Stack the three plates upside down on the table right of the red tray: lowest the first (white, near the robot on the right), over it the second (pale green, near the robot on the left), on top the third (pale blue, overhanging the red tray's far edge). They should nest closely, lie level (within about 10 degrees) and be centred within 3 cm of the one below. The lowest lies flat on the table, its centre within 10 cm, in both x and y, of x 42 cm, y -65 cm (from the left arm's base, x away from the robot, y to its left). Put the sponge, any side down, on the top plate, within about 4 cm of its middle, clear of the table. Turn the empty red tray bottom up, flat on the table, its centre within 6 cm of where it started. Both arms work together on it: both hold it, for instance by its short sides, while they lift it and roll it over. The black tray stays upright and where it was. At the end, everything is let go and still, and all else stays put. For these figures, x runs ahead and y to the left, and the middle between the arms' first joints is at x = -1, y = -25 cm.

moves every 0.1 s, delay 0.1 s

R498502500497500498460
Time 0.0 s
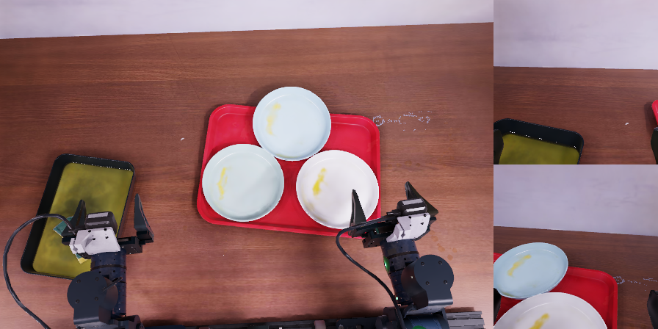C569 R562680309486508599599499514095 L437679302487507599599503513096

R495505500495500496460
R489507500490500493460
R488504500489501489470
R490499501488503487481
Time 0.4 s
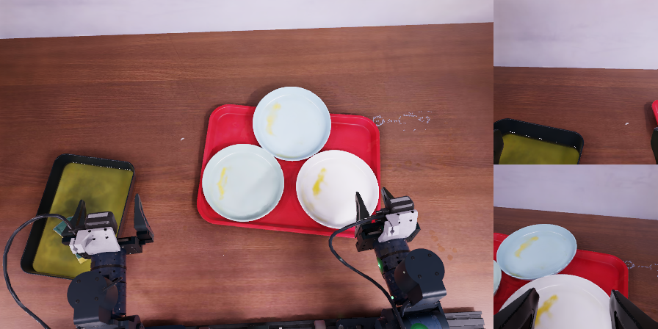C569 R557687308481524595598496520031 L437679302487507599599503513096

R494496502489505486495
R494496503489506485500
R494496504489506486500
R494495505489506486500
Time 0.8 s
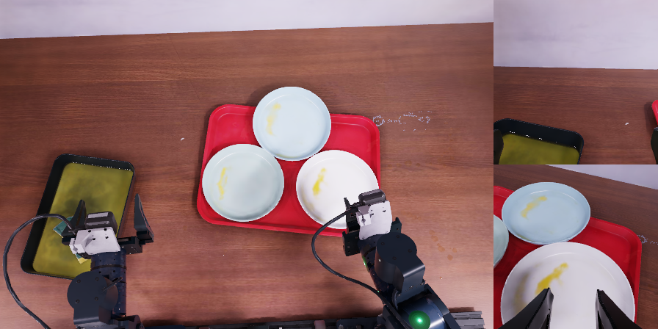C569 R552693307486545588596483524026 L437679302487507599599503513096

R493495505490507488500
R490494506490506489500
R489495506490506490500
R487494507491506491500
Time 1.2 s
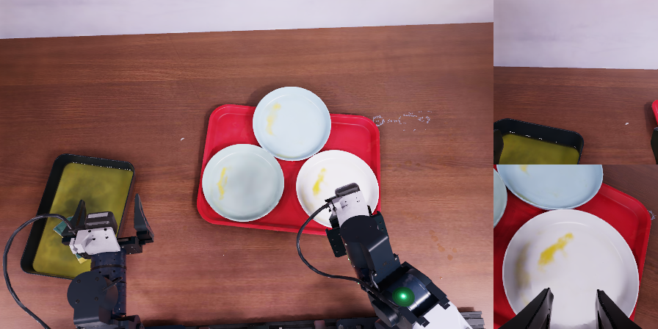C569 R548698306497564577592471528026 L437679302487507599599503513096

R485495508491505491500
R484496508490505491500
R482496508490504492500
R480497509491504492500
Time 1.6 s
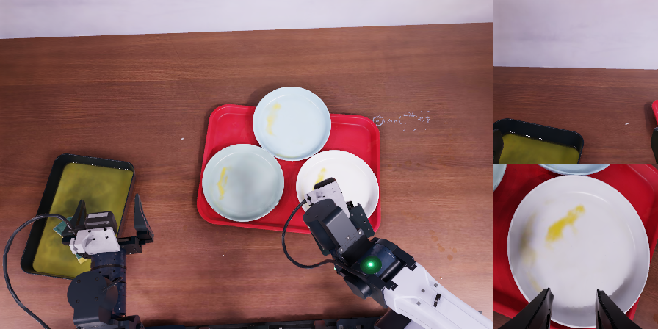C569 R544702305510578562586463534026 L437679302487507599599503513096

R479498508490503492500
R479500508490503492500
R478501508490503492500
R477502508489502492500
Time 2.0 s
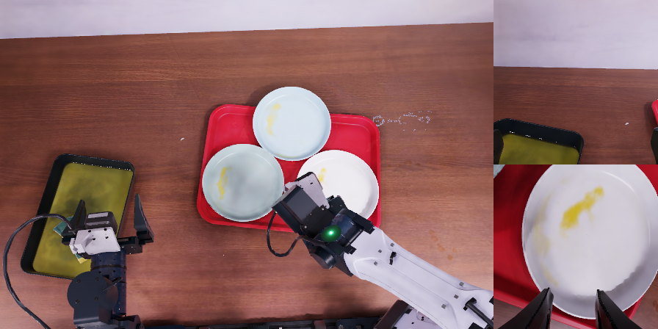C569 R540706305523586546581457540026 L437679302487507599599503513096

R477503507490502493500
R479500507493502497500
R481500505495501498500
R483500505495501499500
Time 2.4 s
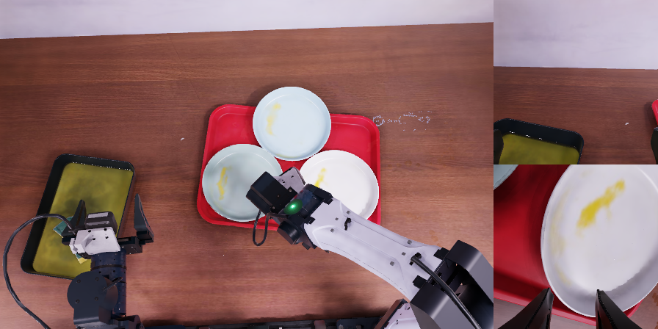C569 R536709306533588534577454545026 L437679302487507599599503513096

R483501504495500498500
R483501504495500498500
R485500504497500499500
R485500504497501499500
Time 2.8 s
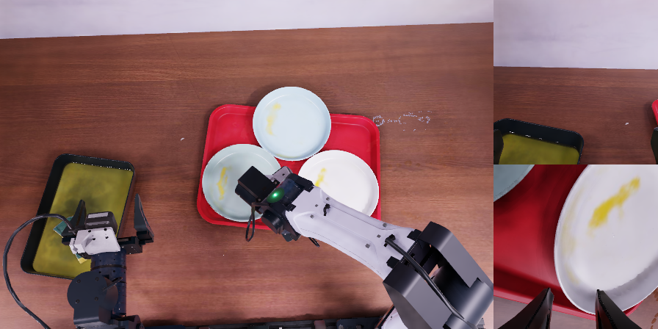C569 R533710306537589528575454548026 L437679302487507599599503513096

R485500503496501499500
R486500504
R488498504
R490497503
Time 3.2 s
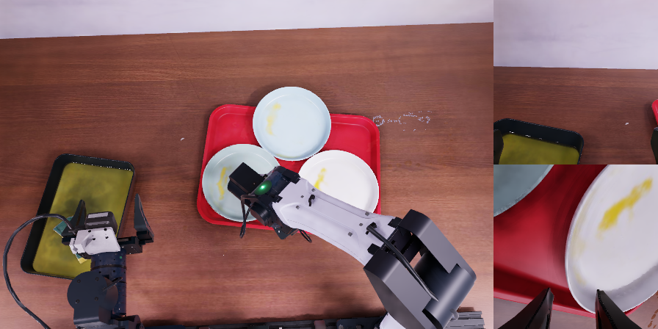C569 R532711306540589523574454549026 L437679302487507599599503513096

R491496504
R491496504
R491496504
R494497502
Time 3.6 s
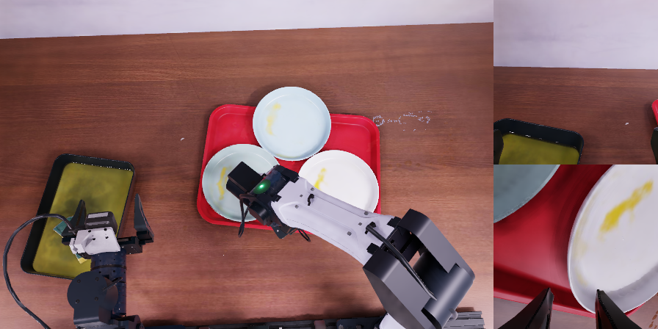C569 R530711307538589524575455549026 L437679302487507599599503513096

R497499501
hold
hold
hold
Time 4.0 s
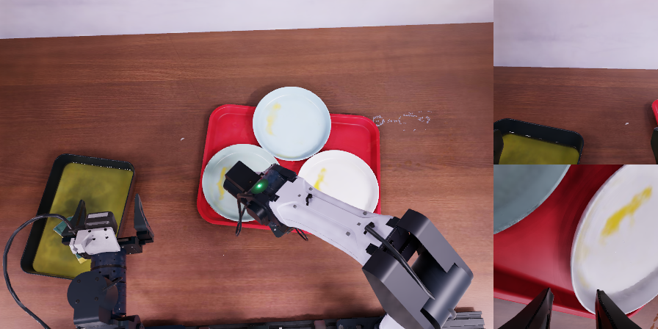C569 R530710307538589524575455549026 L437679302487507599599503513096

hold
R503509502
R505516505
R507518503500499498500
R513520500498499497500
R516519500498499496500
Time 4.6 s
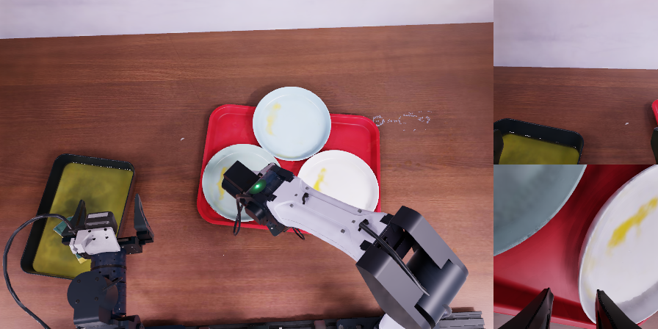C569 R528714308536589526576455548026 L437679302487507599599503513096

R516517501498499497500
R516515500498499496500
R515514500498499496500
R514512499498499497500
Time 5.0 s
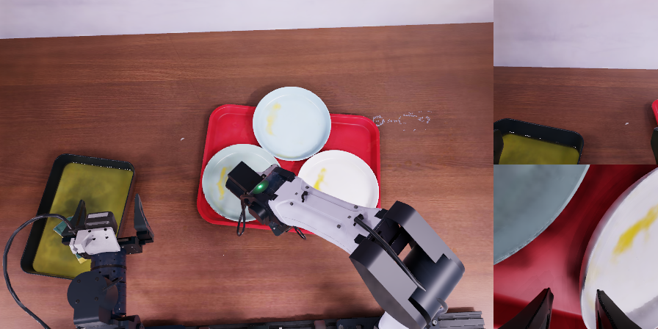C569 R530718309537590525576455548026 L437679302487507599599503513096

R514512499499499497500
R515512499499499497500
R514512499498499496500
R514509499498499496500
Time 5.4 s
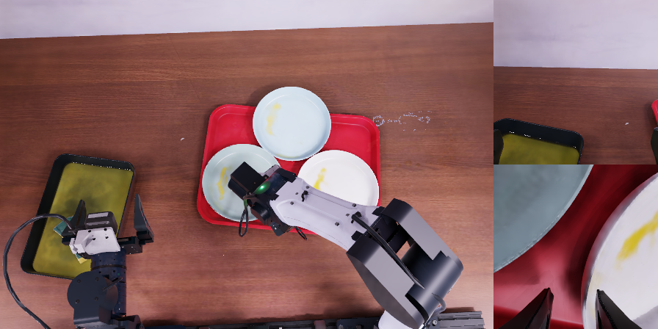C569 R531719310536590525576456548026 L437679302487507599599503513096

R512507499499499496500
R511505499499499497500
R511505498499499497500
R511505498499499497500
R511505498499499497500
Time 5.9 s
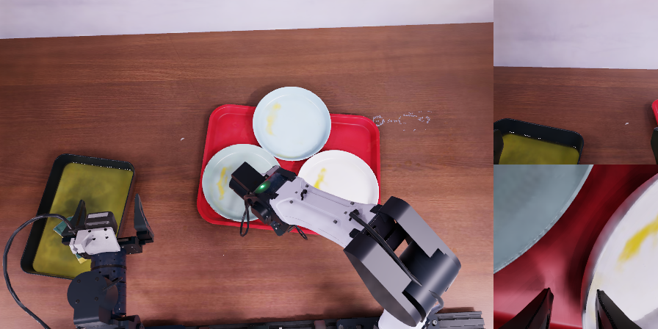C569 R531720310537590525575455549026 L437679302487507599599503513096

R510504499
R506501501
R504500501
hold
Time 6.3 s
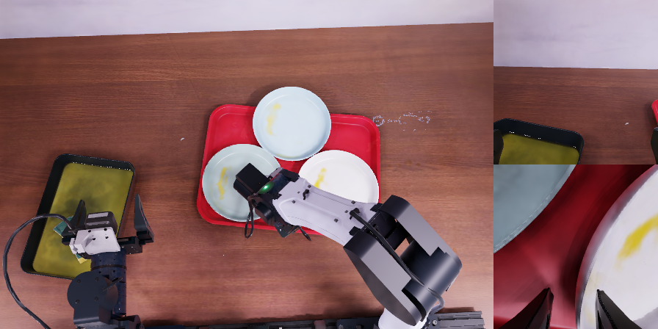C569 R534721309539589524574454550026 L437679302487507599599503513096

hold
hold
hold
hold
R499499500501500500474
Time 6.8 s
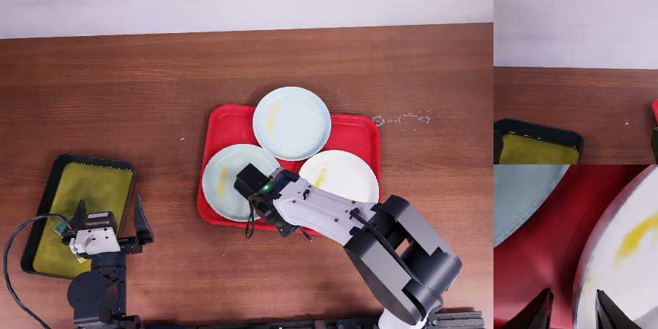C569 R534721309539589524574454550026 L437679302487507599599503513096

R499499500500500500474
R499499500500500501493
hold
hold
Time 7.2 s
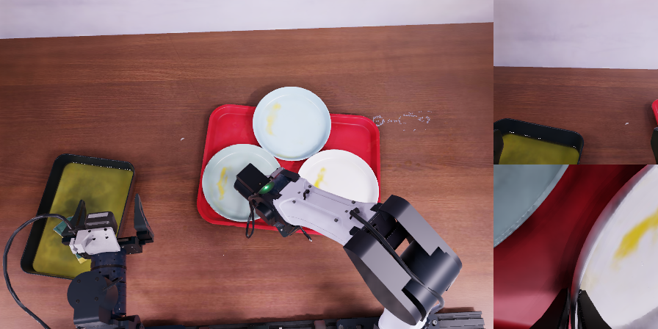C569 R534722310539589525573454550004 L437679302487507599599503513096

hold
R499492500
R499484500
R503473504503503504498
R504462510507505508497
R510459518513508514498
R515462520515509517497
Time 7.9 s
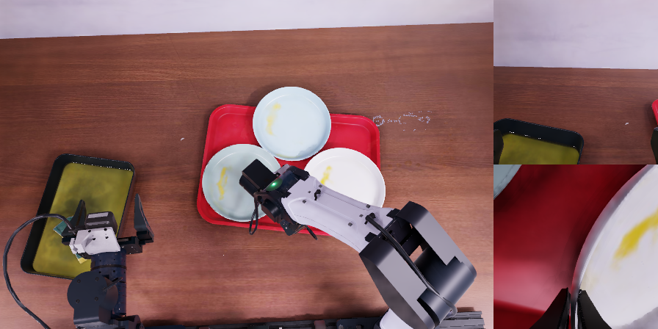C569 R537714311536590526578456544004 L437679302487507599599503513096

R522469518515510517497
R523474515513510517497
R523477514512509517497
R522477514513509517497
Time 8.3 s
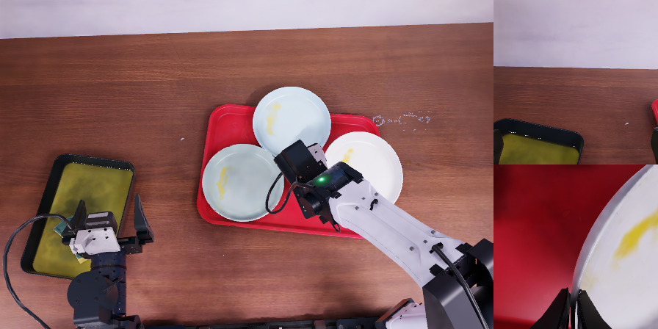C569 R547704318521589540592468522004 L437679302487507599599503513096

R516481511510506514497
R510485508508504511497
R503492504504501507498
R499495501502499504497
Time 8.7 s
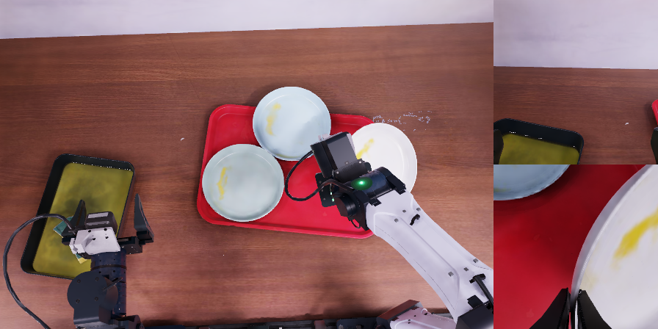C569 R551700321516588546596476514004 L437679302487507599599503513096

R497496500501498503498
R497495501501499502497
R497495501
R498495502
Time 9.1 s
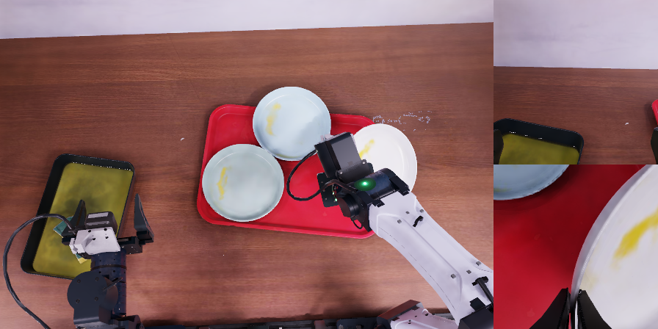C569 R551701321515588545596476515004 L437679302487507599599503513096

R498495502
R498495501
R499497501
R499498501
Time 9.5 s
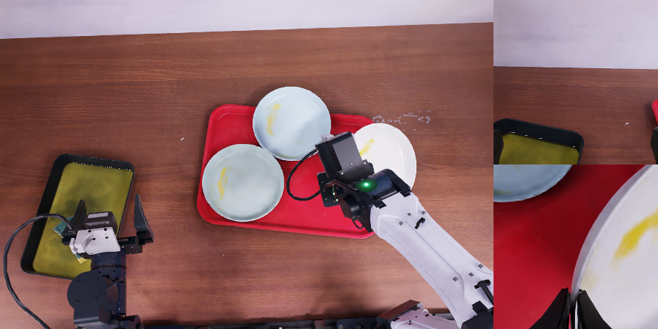C569 R551700321514588546596477515004 L437679302487507599599503513096

R499499501
R499499501
R499499501
R499499501
R500499501
R500499502
R500499501
R499499501
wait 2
R504495504503502503497
R509491507506504506498
R516486511509507511497
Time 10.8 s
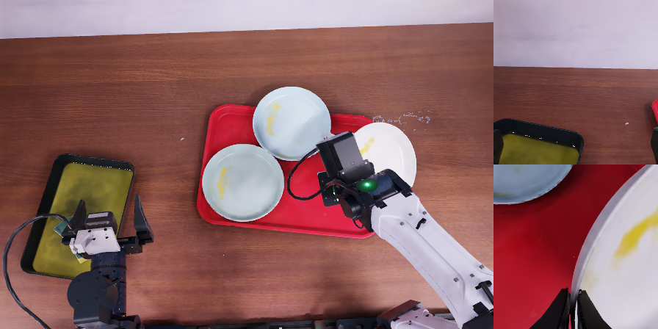C569 R551698323512587549597480512004 L437679302487507599599503513096

R521485511510508514497
R523492508510508515497
R521498506509507516497
R519502505508507517497
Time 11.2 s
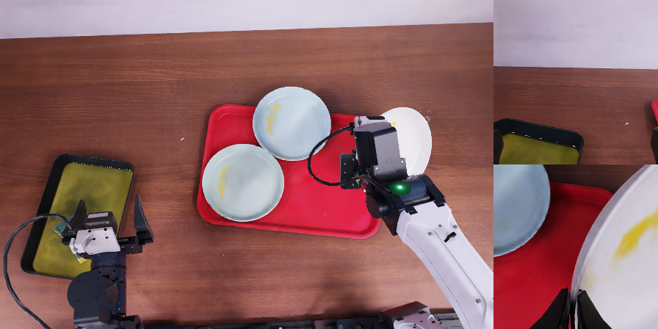C569 R560690329506578563600495497004 L437679302487507599599503513096

R518502505508507518497
R517502506508508519497
R517502506509508519498
R516502507509508520498
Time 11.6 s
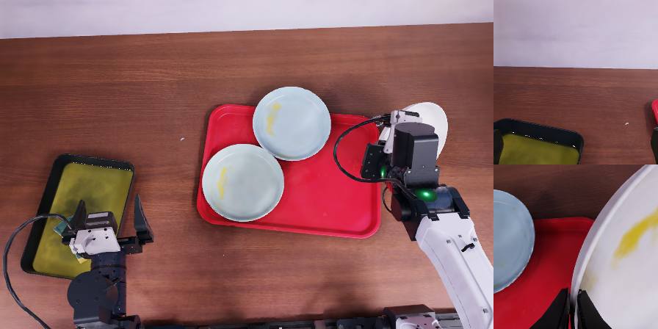C569 R569687335502568573598512486004 L437679302487507599599503513096

R515502506509508521498
R515502507509508522498
R515502507509507522497
R514504508509507522497
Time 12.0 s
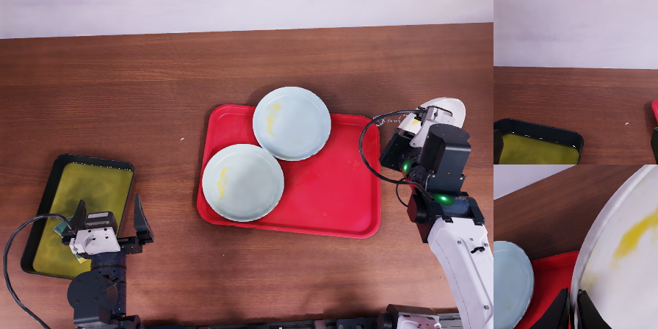C569 R578682340500554584592532479004 L437679302487507599599503513096

R514508508508507523497
R514512508507507523498
R515513508506508524498
R515514509507508524498
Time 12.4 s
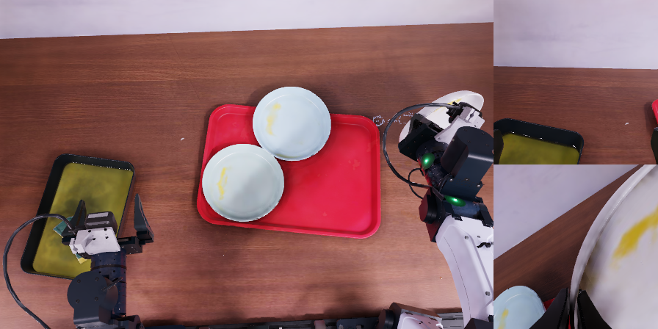C569 R585677345501539592582552477004 L437679302487507599599503513096

R516515509507508524498
R517518509507508525497
R517519509506508525497
R518520509507508525498
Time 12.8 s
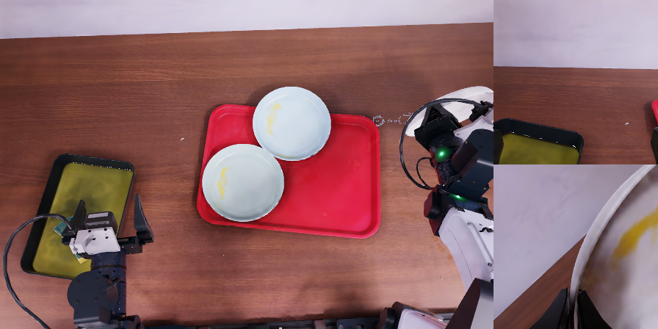C569 R593675351505524597568570479004 L437679302487507599599503513096

R518521509507508525498
R519522509507508525498
R520523509507508525498
R522520510507509525498
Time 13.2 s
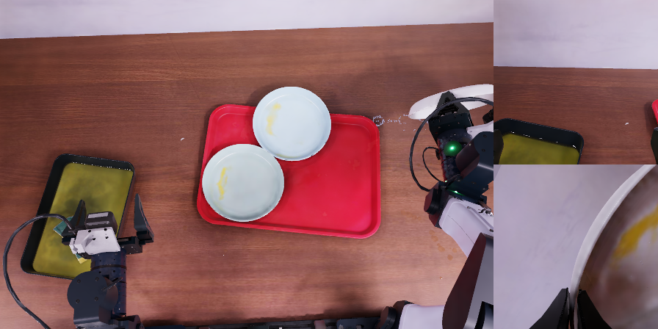C569 R600676356510511599551585486004 L437679302487507599599503513096

R524518511508510524498
R527514513510511524498
R530509515512512523498
R531510515512513523497
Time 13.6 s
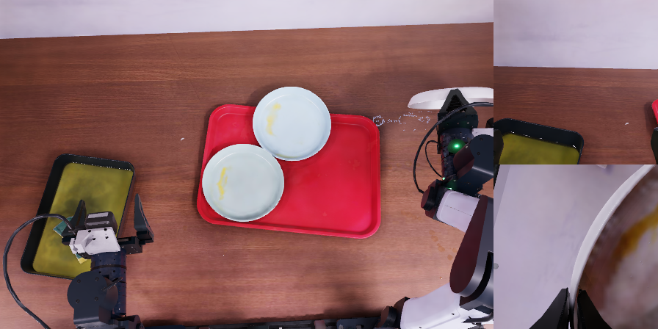C569 R606679360518502598531595492004 L437679302487507599599503513096

R531512515512513522498
R523511509508510517498
R520513508506509516498
R519511507507508514498
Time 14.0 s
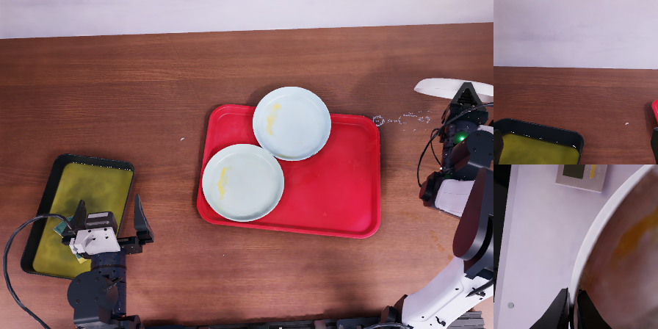C569 R614680364529495595513599501004 L437679302487507599599503513096

R519511508508508513498
R513513505504505510498
R509515503502504508498
R506514502502503505498
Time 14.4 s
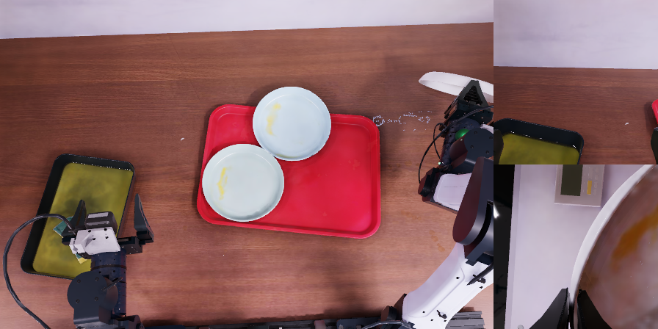C569 R617682366534493594506600506004 L437679302487507599599503513096

R505516502501502504498
R505518502500502504498
R504516501500501504498
R503514501500501503498
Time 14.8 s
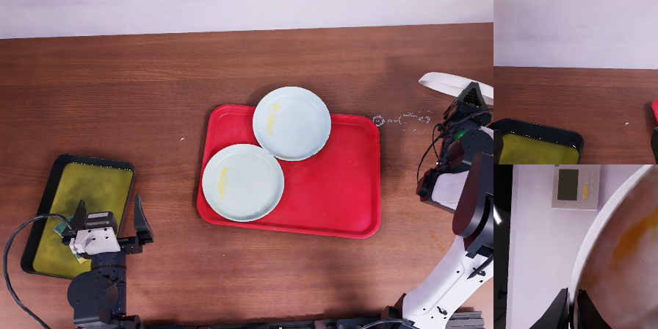C569 R618685366536492593504600507004 L437679302487507599599503513096

R502514501
R502512501
R502511501
R502508501
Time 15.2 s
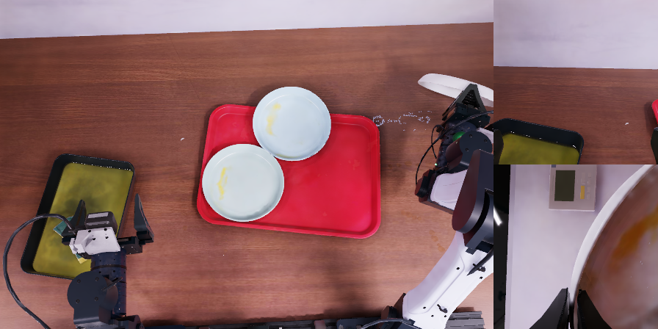C569 R618686366536492593503600507004 L437679302487507599599503513096

R502508500
R502508500
R502509500
R501508500
R501505500
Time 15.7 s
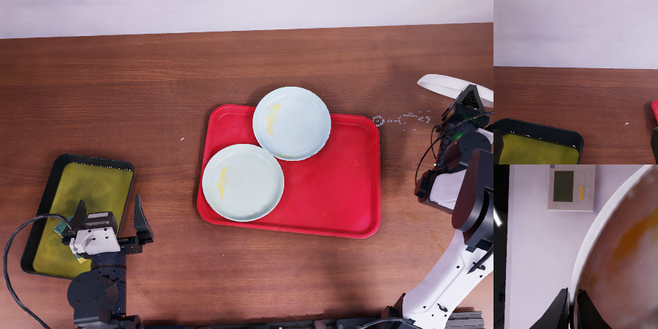C569 R618687367537492593503600508004 L437679302487507599599503513096

R501505500
R500505500
R500505500
R500504499
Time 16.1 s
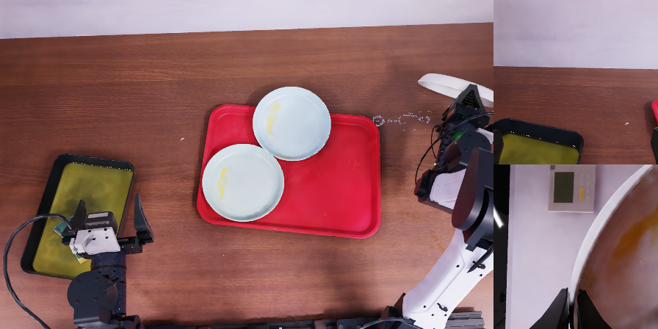C569 R619687367537492593502600508004 L437679302487507599599503513096

R500504499
R500504499
R500504500
R500504499
R500504499
R500504499
R500504499
R500504500
R500503500
R500503500
R499495499500500500540
R499486498500500500540
R497485493499500501529
R494480487499500501506
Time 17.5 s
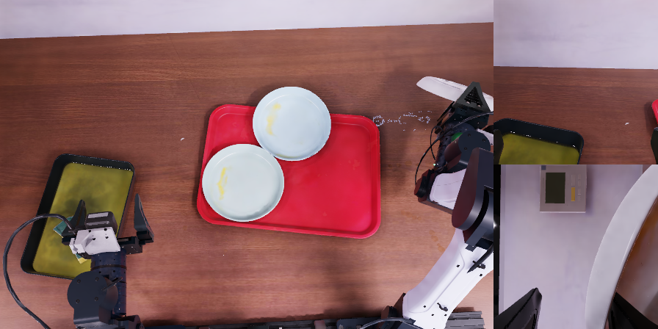C569 R619691366537499593500600501045 L437679302487507599599503513096

R491480481499500501500
R490483479498500501500
R490493479496500501500
R490498479496500502500
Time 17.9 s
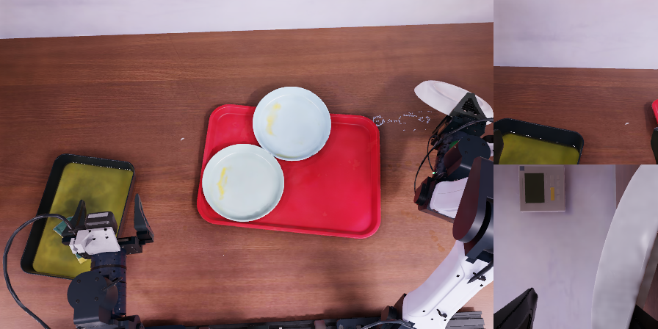C569 R616696360537510592495599491047 L437679302487507599599503513096

R491498481497500501500
R491497483499500500500
R493498486497500501500
R494500489495500502500
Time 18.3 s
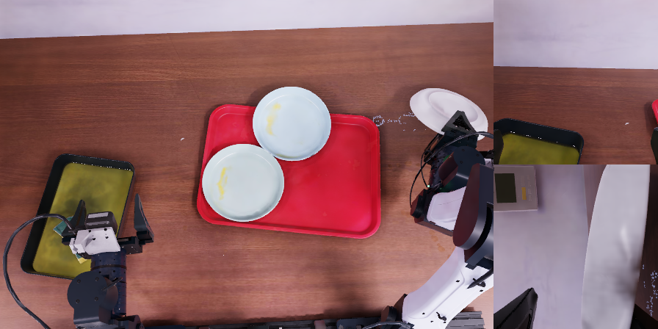C569 R613704353536522591491598480047 L437679302487507599599503513096

R495500492493500503500
R496498494492500503500
R497498497491500503500
R498496500492500503500
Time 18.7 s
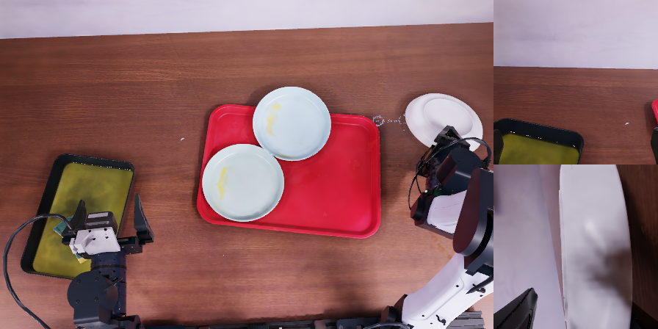C569 R611715348534543584483590460047 L437679302487507599599503513096

R499493503492500503500
R501489506493500503500
R499484501496500501500
R496487494497499501500
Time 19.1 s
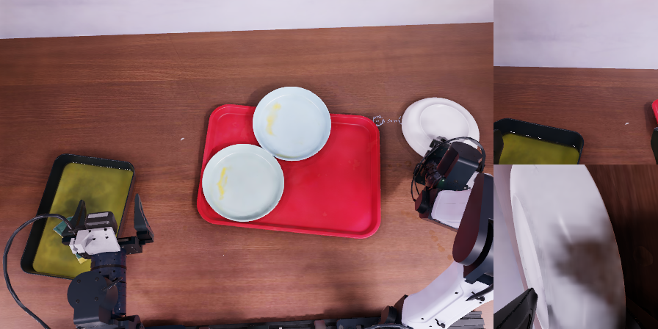C569 R610720345530560574477580445047 L437679302487507599599503513096

R493480488500499499500
R491473484503499497500
R491461486503496493500
R493450492502493489500
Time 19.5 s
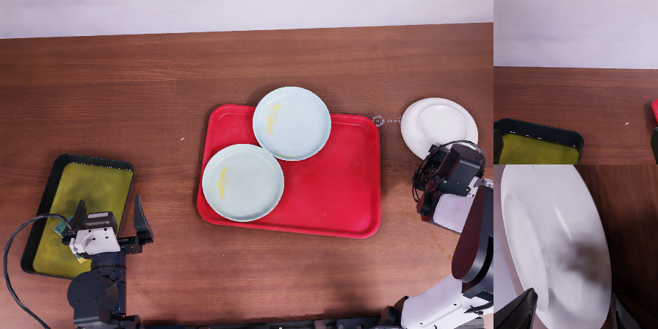C569 R608719339529564572476577441047 L437679302487507599599503513096

R495444497500490486500
R495445498498489484500
R496450501499489486500
R497450506501490487500
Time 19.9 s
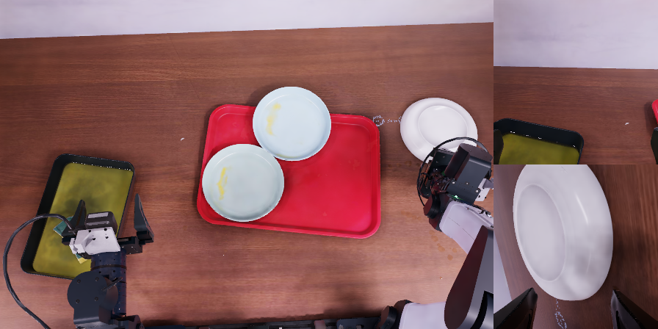C569 R606710334528568568486573433047 L437679302487507599599503513096

R498459508503493489500
R499466510505495491500
R499472510506496493500
R499473510506497494500
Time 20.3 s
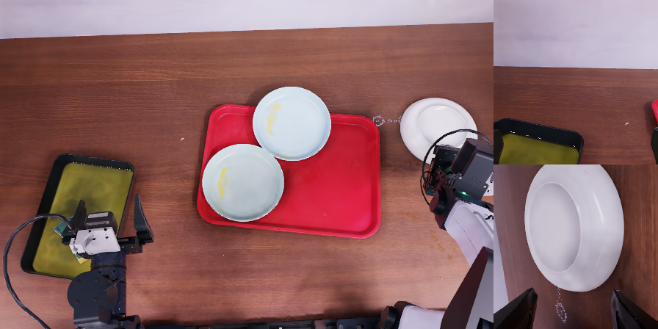C569 R606707334528569567493571430047 L437679302487507599599503513096

R499473510506497495500
R499473510507498495500
R499477509506498496500
R499487505503499497500
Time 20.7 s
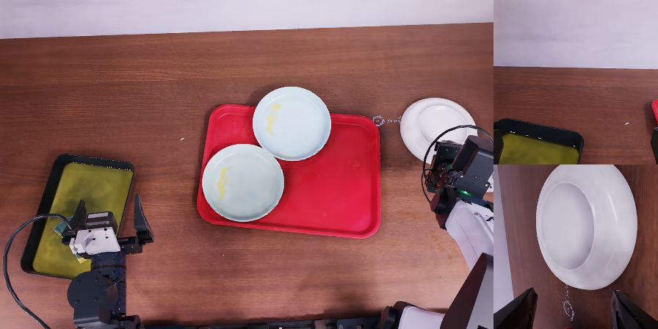C569 R606702336528565570496574433047 L437679302487507599599503513096

R500494503
R500497501
hold
hold
